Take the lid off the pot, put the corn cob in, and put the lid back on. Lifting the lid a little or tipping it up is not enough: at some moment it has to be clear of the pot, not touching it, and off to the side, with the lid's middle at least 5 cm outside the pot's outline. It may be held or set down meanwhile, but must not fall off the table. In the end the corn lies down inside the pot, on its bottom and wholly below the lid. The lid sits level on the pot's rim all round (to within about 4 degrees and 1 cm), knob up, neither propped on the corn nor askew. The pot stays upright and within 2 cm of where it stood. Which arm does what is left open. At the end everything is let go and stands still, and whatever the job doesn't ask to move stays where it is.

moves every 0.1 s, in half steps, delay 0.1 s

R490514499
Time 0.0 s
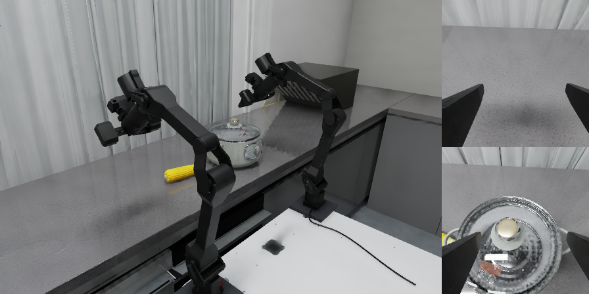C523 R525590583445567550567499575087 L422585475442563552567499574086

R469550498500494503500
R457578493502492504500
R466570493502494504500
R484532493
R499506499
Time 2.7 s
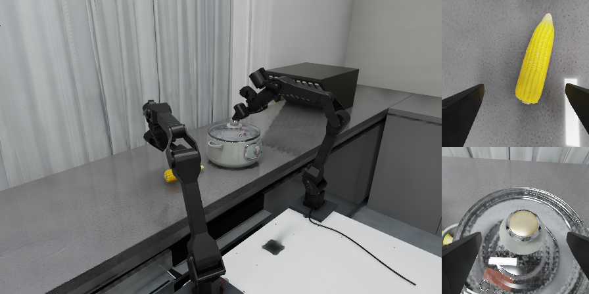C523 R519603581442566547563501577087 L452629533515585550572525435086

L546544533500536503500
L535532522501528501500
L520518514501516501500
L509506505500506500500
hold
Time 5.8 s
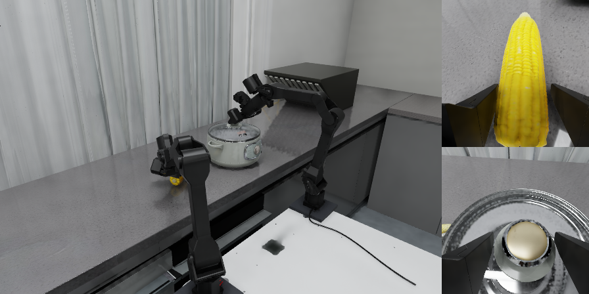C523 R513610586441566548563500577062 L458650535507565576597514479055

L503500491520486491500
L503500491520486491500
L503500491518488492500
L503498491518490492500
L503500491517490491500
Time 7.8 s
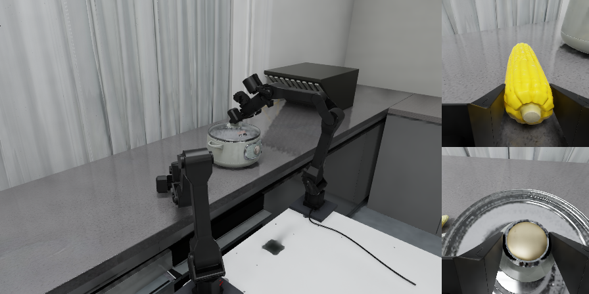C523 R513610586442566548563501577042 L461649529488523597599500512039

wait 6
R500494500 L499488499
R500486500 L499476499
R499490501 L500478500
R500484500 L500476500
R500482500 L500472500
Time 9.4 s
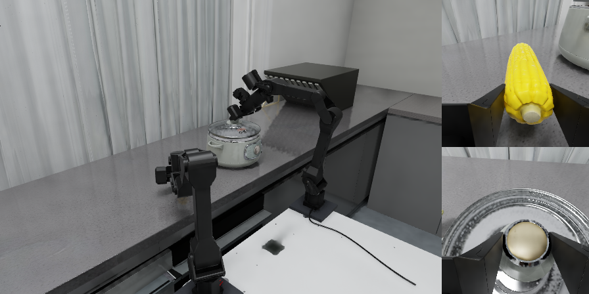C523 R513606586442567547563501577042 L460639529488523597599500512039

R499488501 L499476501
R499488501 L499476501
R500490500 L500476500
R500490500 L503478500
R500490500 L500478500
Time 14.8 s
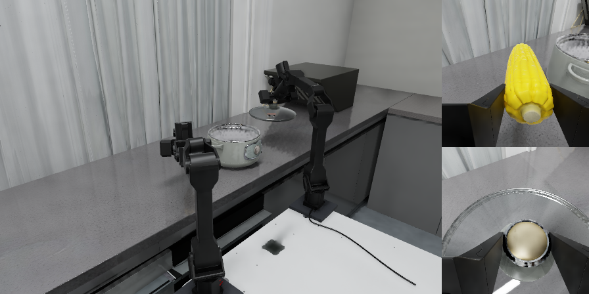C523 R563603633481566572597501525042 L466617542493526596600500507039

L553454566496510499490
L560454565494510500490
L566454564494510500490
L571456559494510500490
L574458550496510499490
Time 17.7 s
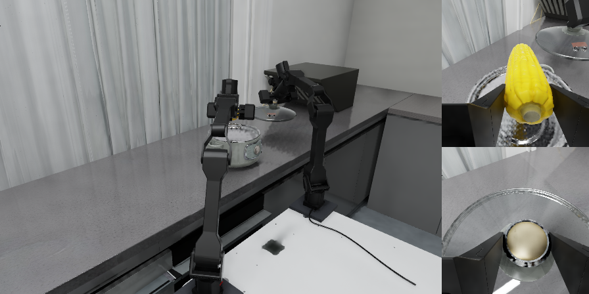C523 R563603633481566572597501525042 L512600572512542590599500486039

L499604510473500502490
L499522501
L500490500
L500494500
hold
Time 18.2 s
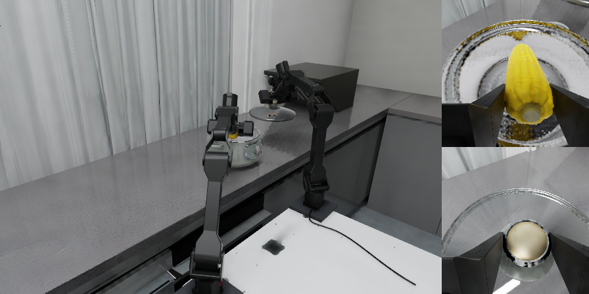C523 R563603633481566572597501525042 L511619573511557582599500486039

hold
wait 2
L501504501
L500510503499500501490
L503512500
L501510501
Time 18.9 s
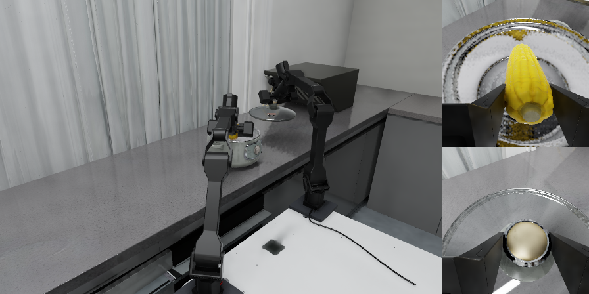C523 R563603633481566572597501525042 L511620573511557581599500486039

L501508501497502500490
L501510501
L501504499
L503508500
L501506501
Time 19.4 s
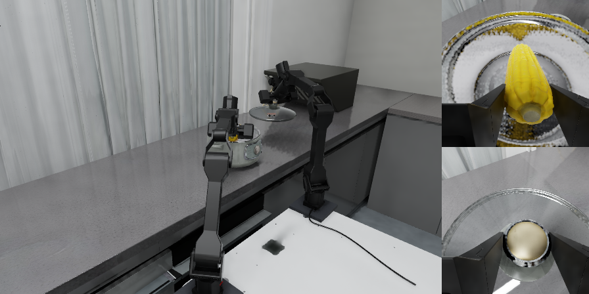C523 R563603633481566572597501525042 L511622573511559580599500486039

L501508501
L501508501497500500490
L503508500
L503504500
L503510500
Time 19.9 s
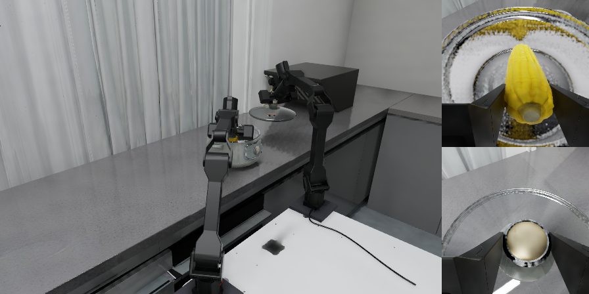C523 R563603633481566572597501525042 L512624574511560579599500486039

L501506501
L501504501500500500525
L501500499500500500525
L501502499499500501524
L500500500500500500505
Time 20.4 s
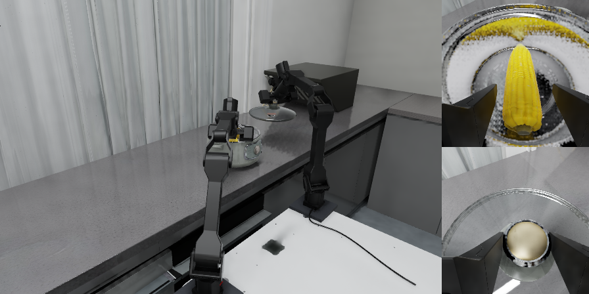C523 R563603633481566572597501525042 L512625574512560579599500485062

hold
hold
hold
hold
hold
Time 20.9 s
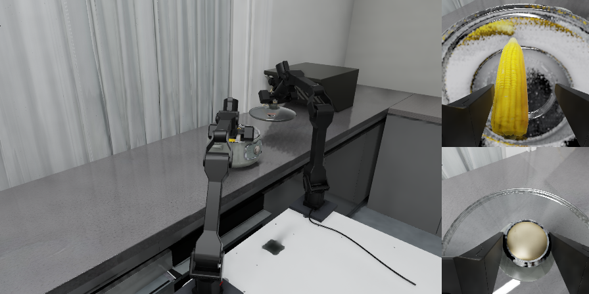C523 R563603633481566572597501525042 L512625574511560579599500485064

hold
hold
hold
hold
hold
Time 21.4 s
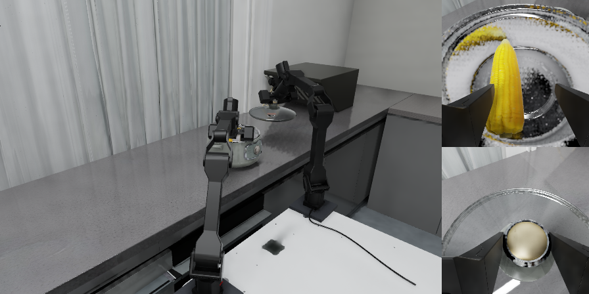C523 R563603633481566572597501525042 L512625574512560579599500485064

L494488492
L481458471497498500500
L461420442496494502500
L446390414496492502500
L441378390496490502500
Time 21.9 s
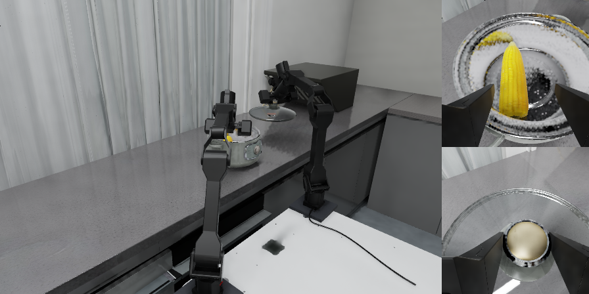C523 R563603633481566572597501525042 L507614566510561579599500488064

L443386380494490500500
L451402380494492500500
L461428398497492500500
L478458433
L491484472
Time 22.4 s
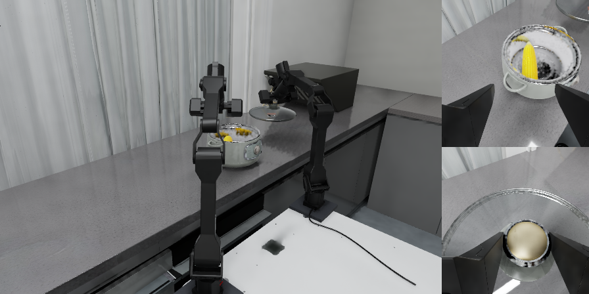C523 R563603633481566572597501525042 L495588539504563578600500495064

L497498494
hold
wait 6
R484500493500496500490
R443502473500486500490
R394504444500470500490
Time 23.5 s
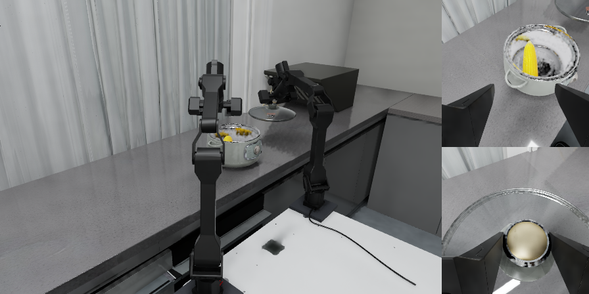C523 R559603631478566572596500529042 L494587537503563577600500495064

R360506412500458500490
R345508387499452499490
R347510367499448499490
R364508358500448500490
R395510366500454500490
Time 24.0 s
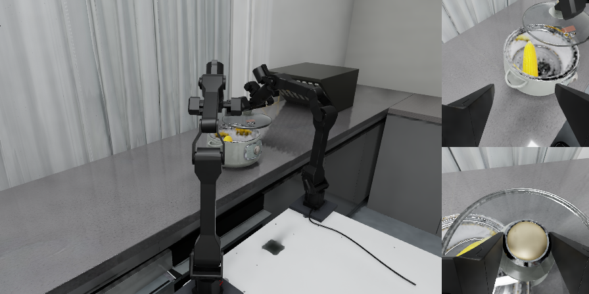C523 R526604605453567558578500562042 L494587537503563577600500495064

R424510391500466500490
R458506431500480500490
R485504472499492499490
R498502496
hold
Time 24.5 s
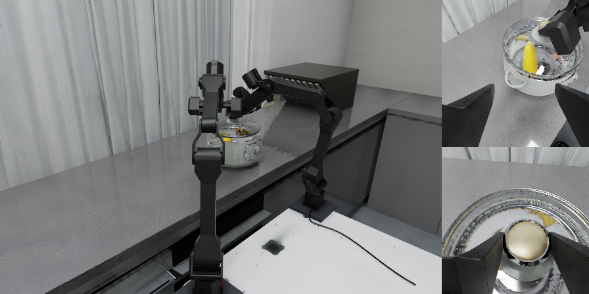C523 R512605586442566547563500578042 L494587537503563577600500495064

hold
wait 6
R500504500
R500508500
R500510500
R500508500
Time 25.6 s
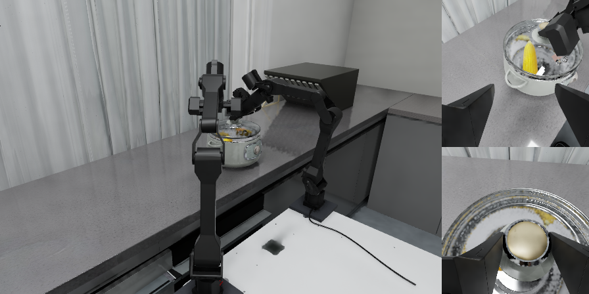C523 R512606586442567547563500578042 L494587537503563577600500495064

R500506500
R500506500
hold
R501504499
R500504500
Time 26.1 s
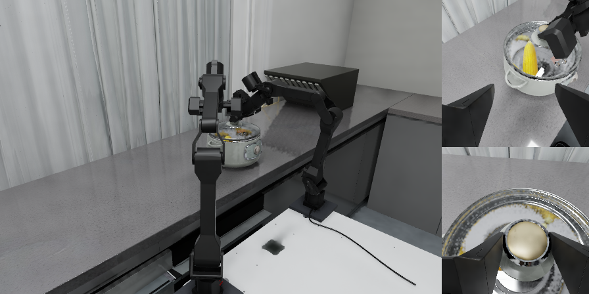C523 R513608586442567547563500578042 L494587537503563577600500495064

R500506500
R500506500
R500508500
R500506500
R501506499
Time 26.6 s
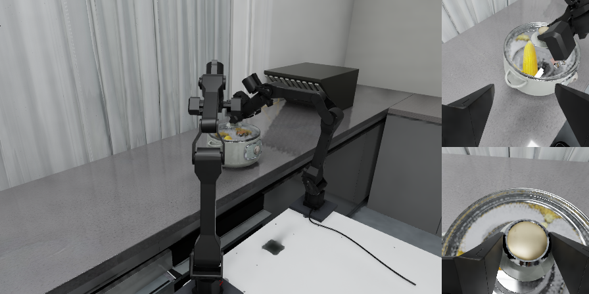C523 R512610586442566547563500577042 L494587537503563577600500495064

R500504500500500500530
R500506500500500500530
R501504499500500500528
R501506499499500499508
R500504500
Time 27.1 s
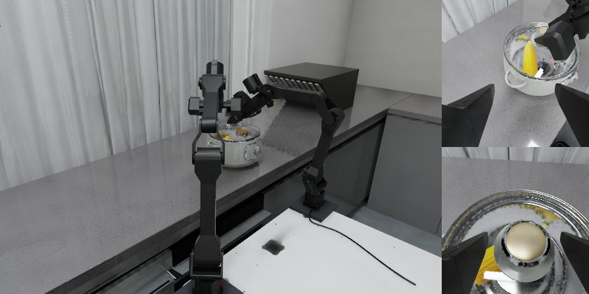C523 R513609586441565548563500577072 L494587537503563577600500495064

R500504500
hold
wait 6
R508492494
R526468481
R548440463
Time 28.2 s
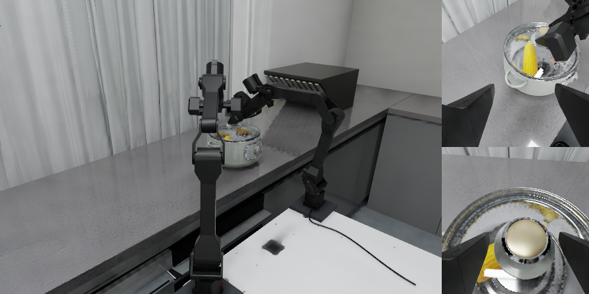C523 R514609585442566547563500577070 L494587537503563577600500495064

R561426450
R562434451
R544456465
R521482484
R504496496
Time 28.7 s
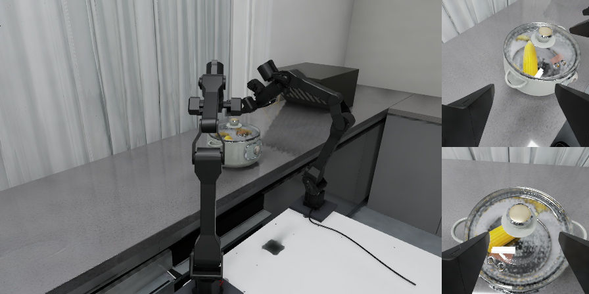C523 R526595576442566548564500577070 L494587537503563577600500495064

hold
hold
hold
hold
hold
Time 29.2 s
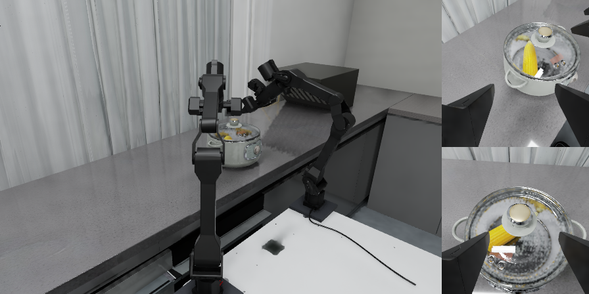C523 R526594576442566548564500577070 L494587537503563577600500495064

hold
hold
hold
hold
hold
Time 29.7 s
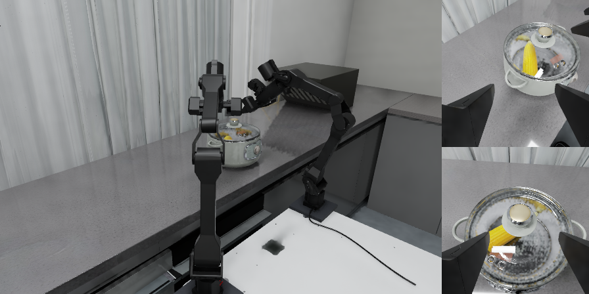C523 R526594576442566548564500577070 L494587537503563577600500495064

hold
hold
hold
hold
hold
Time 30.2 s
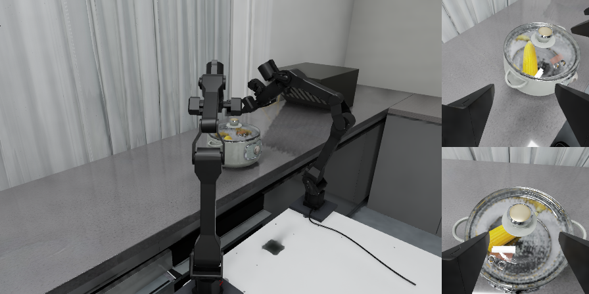C523 R526594576442566548563500577070 L494587537503563577600500495064

done
